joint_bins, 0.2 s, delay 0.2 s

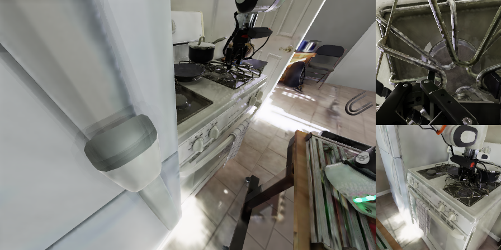R joints 0 21 -29 -107 11 124 -16, 560 -276 58, -1 0 -100, 31 95 0, 68. Camera 373 435 276, 40 -60 -70, -82 -57 2

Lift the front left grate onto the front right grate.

128 129 127 129 129 127 128 255
